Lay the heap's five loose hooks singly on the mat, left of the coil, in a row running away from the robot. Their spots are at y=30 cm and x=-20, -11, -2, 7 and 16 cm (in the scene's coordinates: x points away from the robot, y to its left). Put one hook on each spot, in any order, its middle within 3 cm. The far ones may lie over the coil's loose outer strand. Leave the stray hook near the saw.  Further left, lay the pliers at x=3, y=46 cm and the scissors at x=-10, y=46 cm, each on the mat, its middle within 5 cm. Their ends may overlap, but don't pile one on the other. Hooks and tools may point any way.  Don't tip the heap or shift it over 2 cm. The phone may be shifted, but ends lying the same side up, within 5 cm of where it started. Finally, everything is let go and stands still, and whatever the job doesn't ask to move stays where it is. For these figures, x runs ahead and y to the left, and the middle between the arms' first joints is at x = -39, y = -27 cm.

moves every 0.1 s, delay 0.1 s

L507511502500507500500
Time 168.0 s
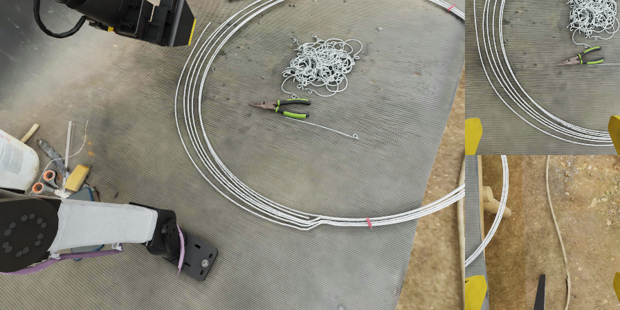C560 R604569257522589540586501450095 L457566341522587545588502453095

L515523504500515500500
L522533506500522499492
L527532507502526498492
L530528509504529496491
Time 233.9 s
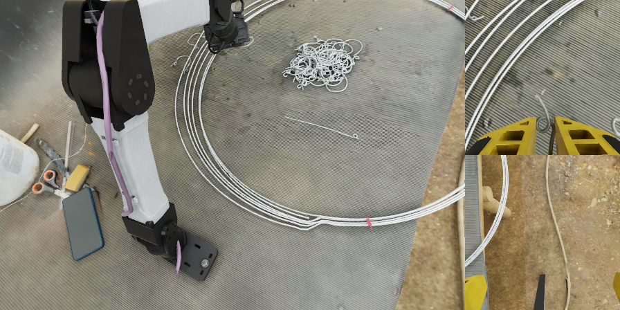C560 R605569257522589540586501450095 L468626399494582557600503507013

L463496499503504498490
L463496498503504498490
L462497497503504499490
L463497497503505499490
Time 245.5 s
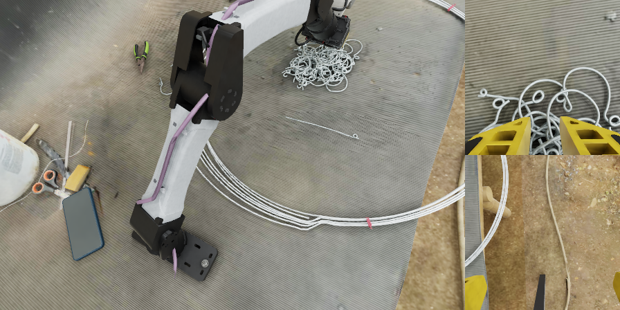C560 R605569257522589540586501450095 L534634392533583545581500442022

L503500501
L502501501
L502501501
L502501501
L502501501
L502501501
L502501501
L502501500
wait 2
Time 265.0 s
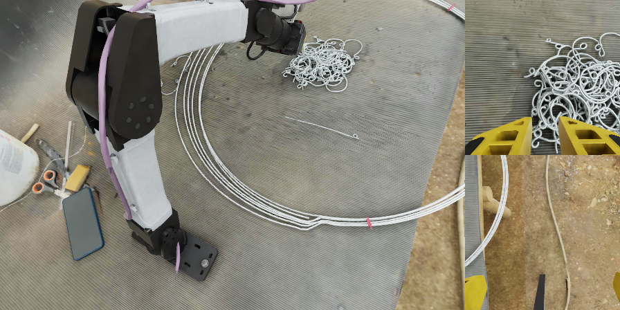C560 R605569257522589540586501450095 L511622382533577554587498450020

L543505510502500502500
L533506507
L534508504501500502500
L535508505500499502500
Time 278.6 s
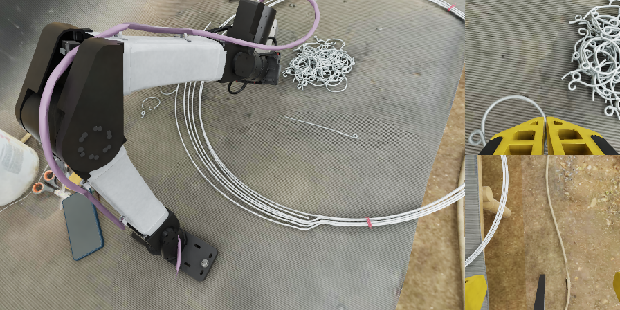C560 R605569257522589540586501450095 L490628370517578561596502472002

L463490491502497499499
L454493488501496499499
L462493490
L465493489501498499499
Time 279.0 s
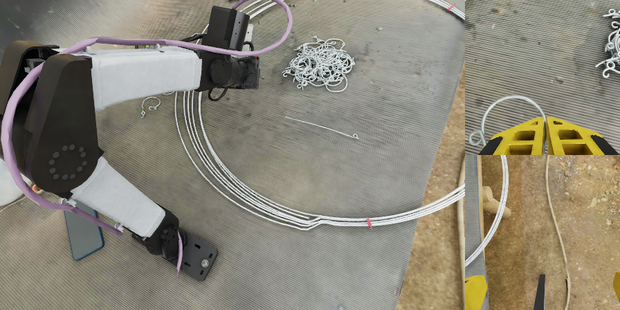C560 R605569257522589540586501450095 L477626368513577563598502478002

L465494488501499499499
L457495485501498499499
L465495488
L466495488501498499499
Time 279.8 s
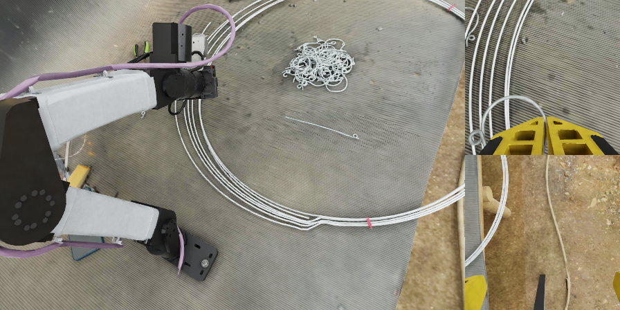C560 R605569257522589540586501450095 L453623364506575566600501490002

L466502482498500500499
L458502480498498500499
L469502482
L471502482498501499499
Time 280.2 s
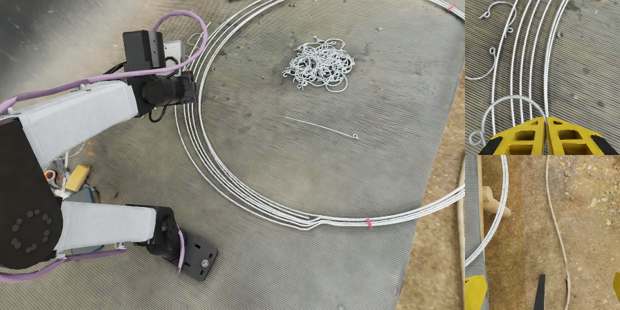C560 R605569257522589540586501450095 L441622362501574567600501497002

L470503481498501499499
L461503479498499499499
L472503481
L474503482498501499499
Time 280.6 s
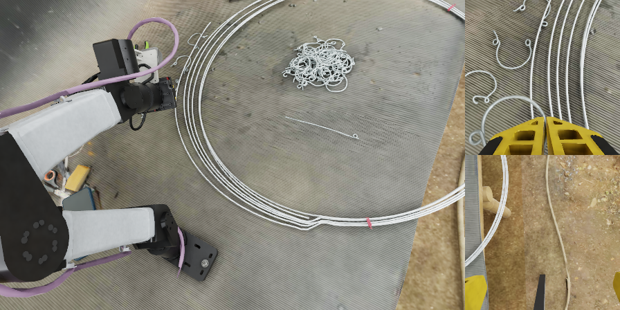C560 R605569257522589540586501450095 L428622359497574567600501503002

L473503482498501499499
L465503480498500499499
L475503482
L477507483499502499499
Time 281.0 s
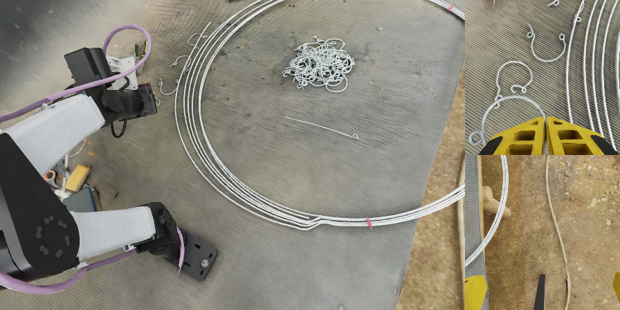C560 R605569257522589540586501450095 L416621356493575566600501509002

L477511484499502498499
L469515483499499498499
L479514486
L486523490500504498499
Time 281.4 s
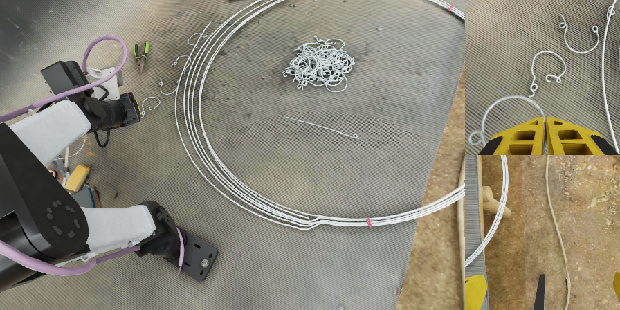C560 R605569257522589540586501450095 L405624352490576564599501514002

L491528492501506499499
L492529493502505499499
L497526495502505499499
L501518500504505500499
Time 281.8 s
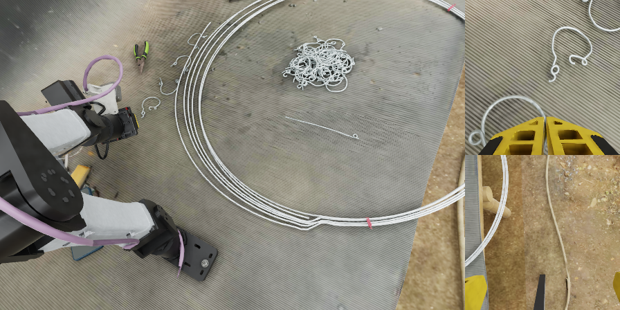C560 R605569257522589540586501450095 L400633349491578562599500514002

L502512501505504500499
L503511500504504500499
L503510499503503500499
L503511499503503499499
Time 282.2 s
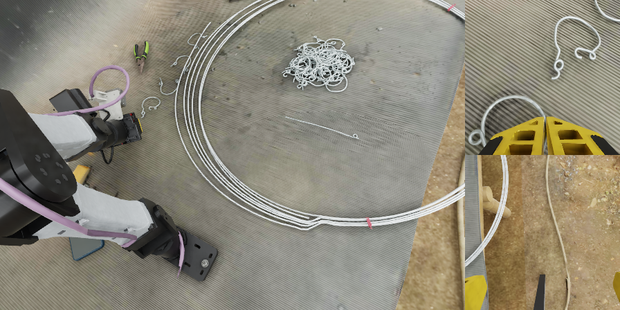C560 R605569257522589540586501450095 L399638350491577564599501512002

L504511497502503499499
L504508496502503499499
L504505495502502499499
L505504494501502498499
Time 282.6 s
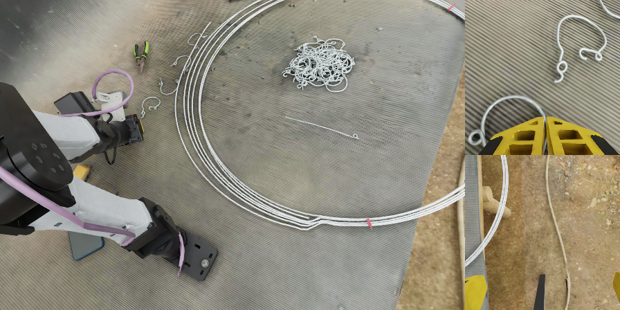C560 R605569257522589540586501450095 L399640351491575565599501512002

L506504493500502498522
L506504493500502497522
L506504493500502497517
L506504493500502497500
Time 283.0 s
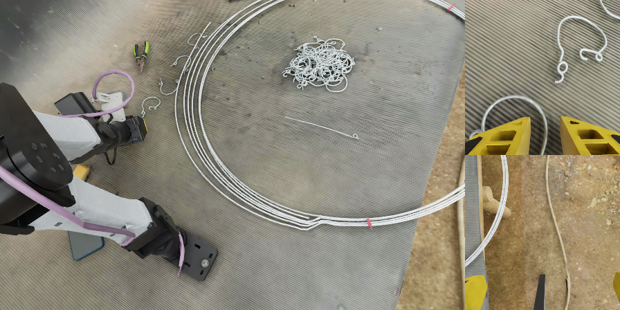C560 R605569257522589540586501450095 L399640351491575565599502512022

L506504493500502497500
L506504493500502497500
L505498495
L505493495
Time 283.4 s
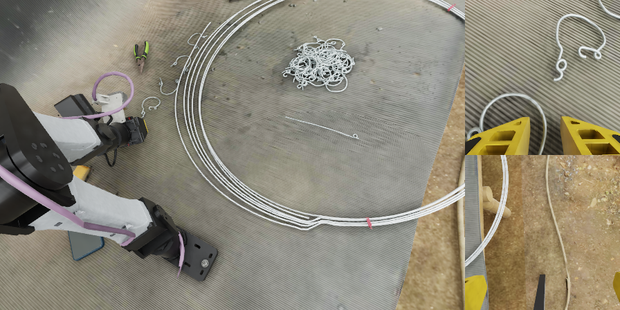C560 R605569257522589540586501450095 L399640350492575566599500511023

L504493496
L502494497
L501495499
L500495500
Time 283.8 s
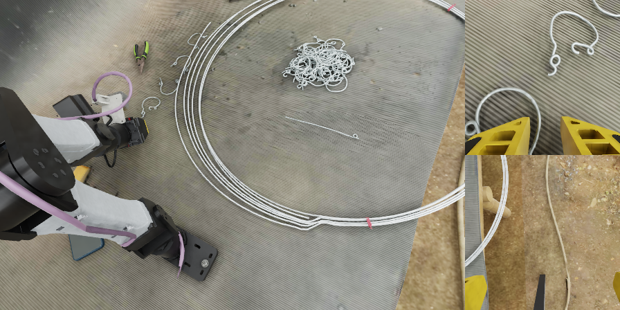C560 R605569257522589540586501450095 L401639349494575565599499511023

L500495501
L499494501
L499494501
L499494501
L499494502
L499494502
L499494502
L499494502
L499494502
L499479502
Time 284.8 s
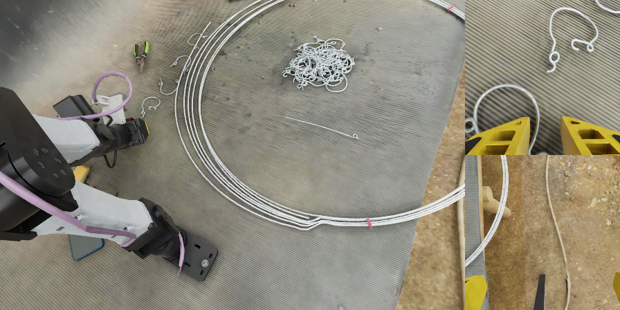C560 R605569257522589540586501450095 L401640349494576565599498511023

L499464502
L494447499
L491441494499499500500
L482461481495491497506
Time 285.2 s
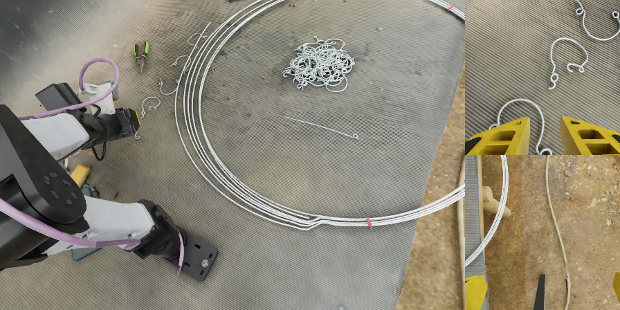C560 R605569257522589540586501450095 L399627350492573568599501511023

L477483472491485494506
L485503474490487493500
L481508473490485493506
L474505474493483495506
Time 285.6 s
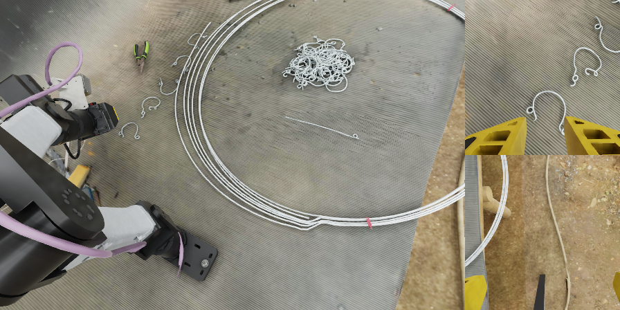C560 R605569257522589540586501450095 L392618344487576564598499521029

L470501477494482497500
L467500476495481498505
L466500476494481498505
L468501478495482498500
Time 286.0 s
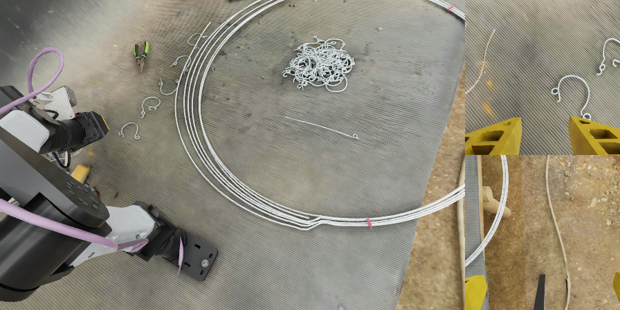C560 R605569257522589540586501450095 L384619337479579558593497537036

L466502476494481497506
L466503475494481497506
L468503477494482497500
L467503476494481497506
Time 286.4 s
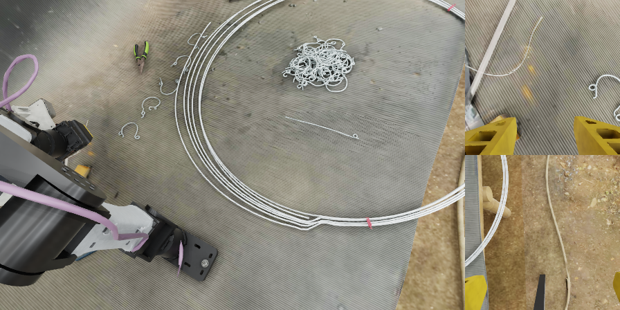C560 R605569257522589540586501450095 L374618329471582550585497553043

L466503474494480497505
L468502476495482497500
L467503474494480497506
L466504473494479497506
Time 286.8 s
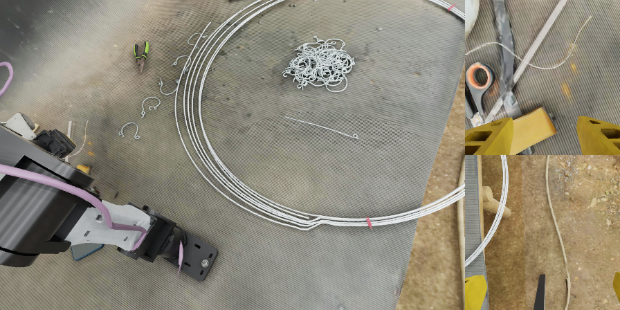C560 R605569257522589540586501450095 L364618322466584542574497567049

L471505477494482497500
L472507478494482497500
L476508480494482497500
L479508482495484498500
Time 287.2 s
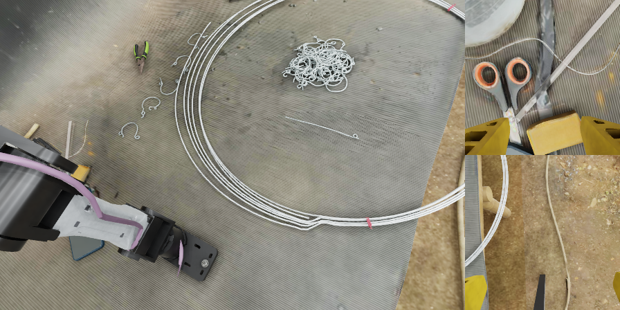C560 R605569257522589540586501450095 L356619316462587532562498578053

L481510483496488498500
L483510486497493499500
L483509488498495500500
L487506493498497501500
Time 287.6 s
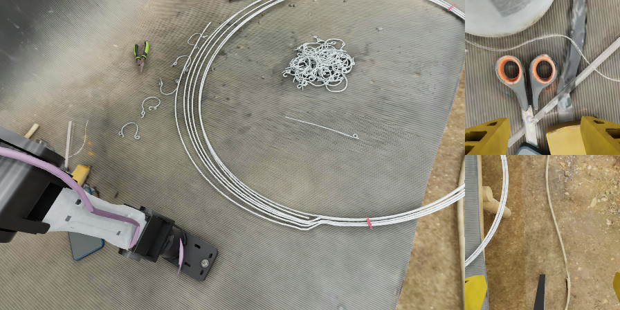C560 R605569257522589540586501450095 L351622311462589526554498584053

L488505496
L489506497
L488508496
L488510495
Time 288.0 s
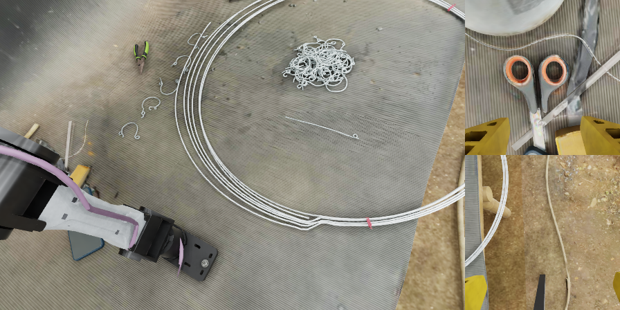C560 R605569257522589540586501450095 L350624310461589525553499585053

L490511496
L491510497
L494508498
L496507499
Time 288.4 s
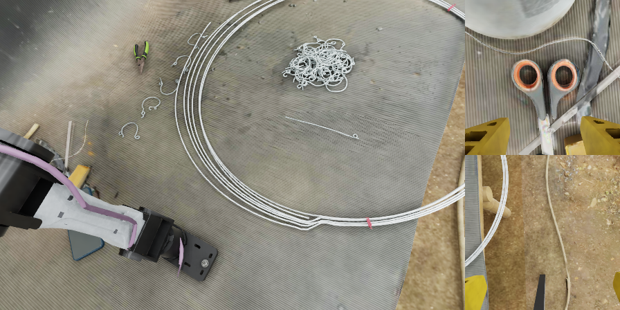C560 R605569257522589540586501450095 L347625309460588525552500585053

L497507499
L498507499
L498507499
L498507499
L498507499
L498507499
L498507499
L498507499
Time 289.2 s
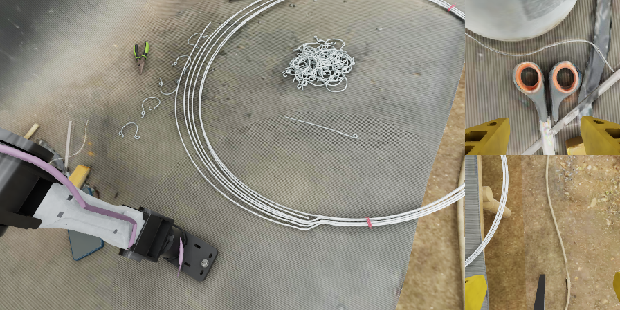C560 R605569257522589540586501450095 L347625309459588525553500585053

L499506499
L499504499
L499502499
L500502498
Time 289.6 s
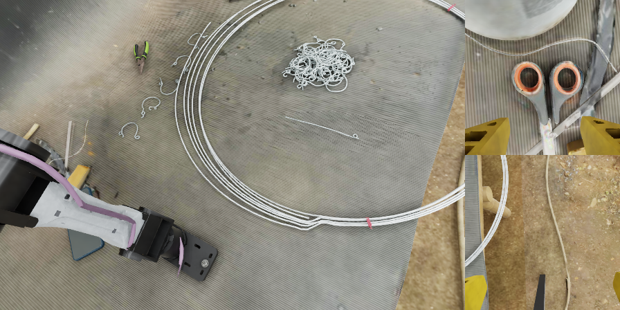C560 R605569257522589540586501450095 L346626309460588525553500585053

L500502498
L501502498
L501502499
L501502499
L501502499
L501502499
L501502499
L501502499
L501509499
L502517500500498500500
L502523501
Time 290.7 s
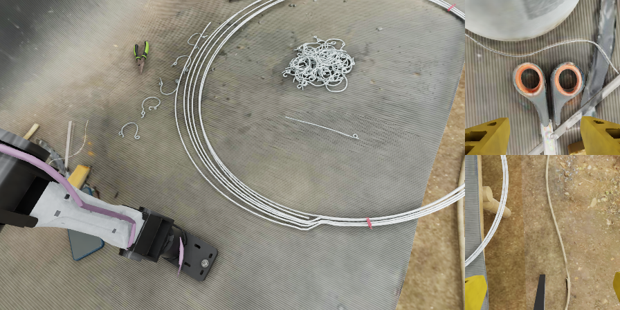C560 R605569257522589540586501450095 L346627309460588525552500585053

L501524501
L498521503500497501500
L497520504501497502500
L497512504501497502500
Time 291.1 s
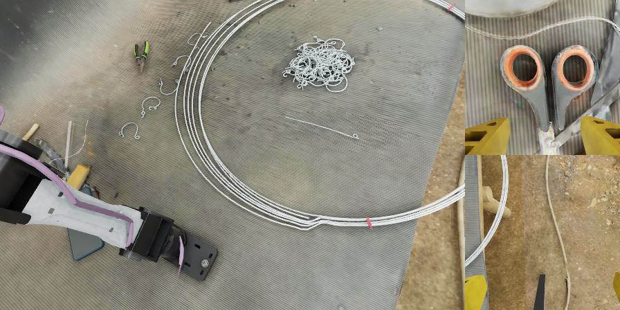C560 R605569257522589540586501450095 L348636308461589524552499586053

L497505504
L498500504500499502460
L500501503500499501460
L500501502500499500462
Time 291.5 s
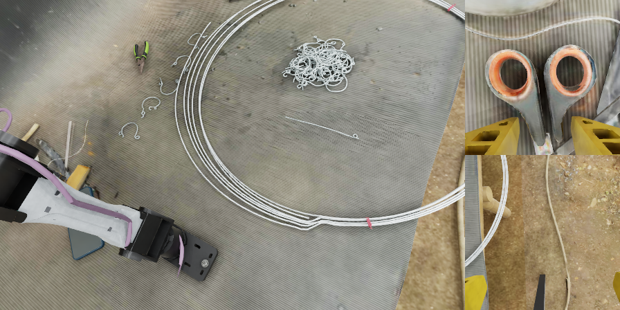C560 R605569257522589540586501450095 L347638309460588524551499586038

L500501501500499500463
L500501501500499500463
hold
L497490504504499507490
L494478506507499513490
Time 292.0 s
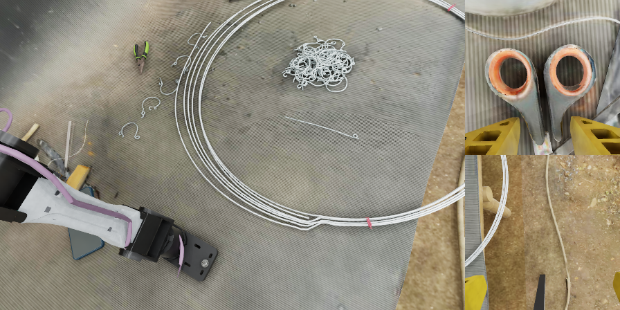C560 R605569257522589540586501450095 L347638309459588524551500586038

L491467507511499520490
L487455509514499524490
L484450510516500528466
L482448512518500529466
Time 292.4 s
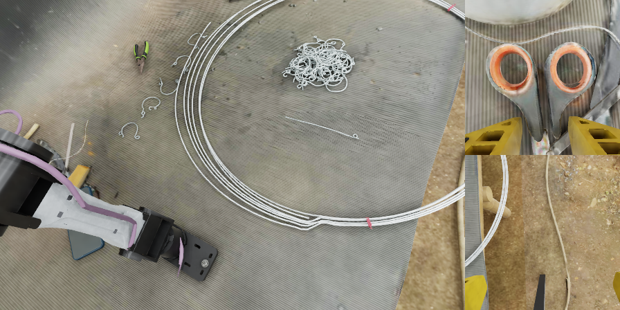C560 R605569257522589540586501450095 L348634309449581529550501587034

L480448513519501531467
L479446512520500532490
L479445512520500534490
L479443511521501535490
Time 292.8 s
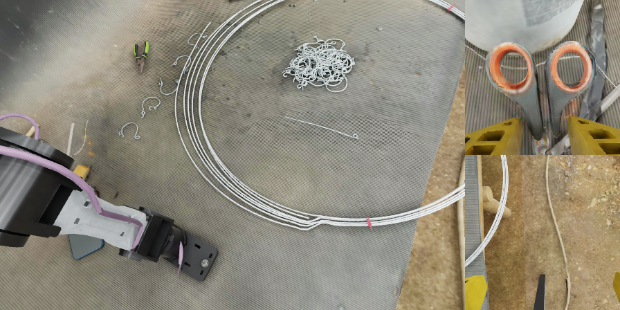C560 R605569257522589540586501450095 L347629310434565537549500587034

L481439510520501535490
L482436508520501534490
L489424504516501528490
L498415500512501520490
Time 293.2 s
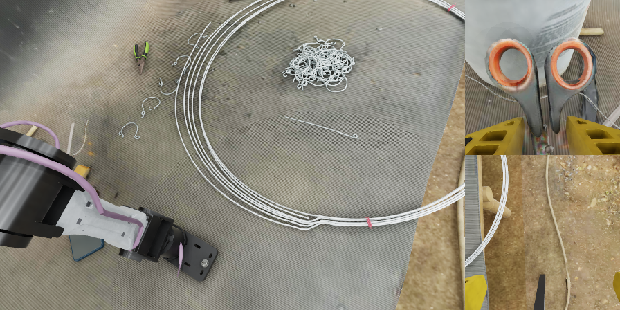C560 R605569257522589540586501450095 L343619312420540546549499587031

L501429499508501514490
L500450501505501509490
L497479502503501503490
L498495502
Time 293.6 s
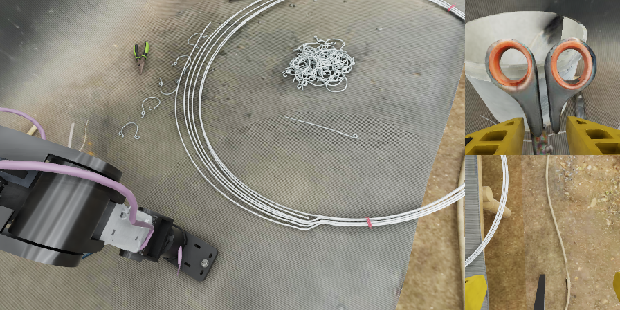C560 R605569257522589540586501450095 L344602311416527547549500587031

L498491502
L497487502502501503490
L497485502503501503490
L497484502503501504490
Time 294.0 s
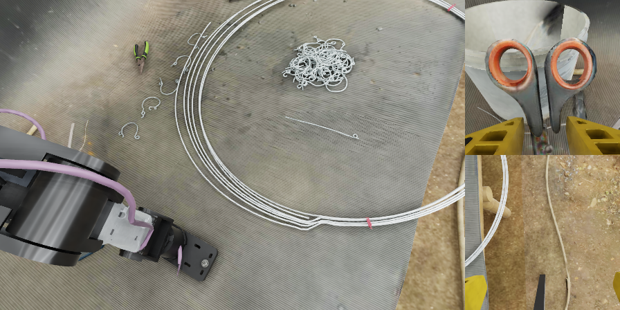C560 R605569257522589540586501450095 L344605311417530547549499587031

L497484502503501504490
L496483502503501504490
L497483502503501504490
L496483502503501504490
L496483502503500504490
L496483502503500504490
L496483502503500504490
L500487516500501501490
L504490530497502497490
L504490530497502498490
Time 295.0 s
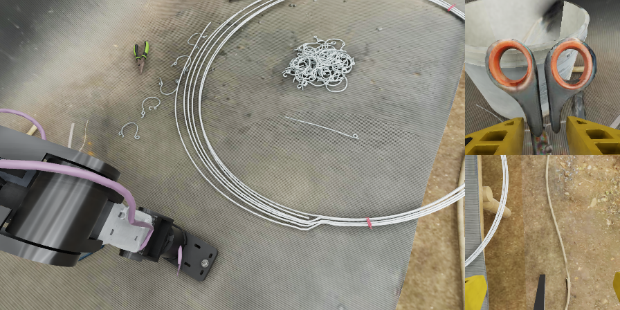C560 R605569257522589540586501450095 L345606313418532548550499587031

L504492532496502496490
L504497530495500494490
L505499536494499492490
L508499541493500491490
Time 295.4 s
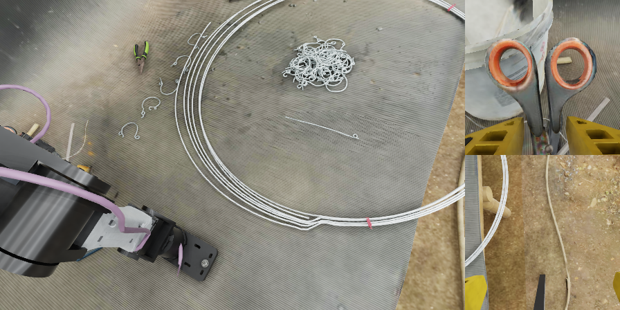C560 R605569257522589540586501450095 L348608324424542550555501583031

L507500539493499491490
L507501537493498491490
L507502537493498490490
L508502538493498490490
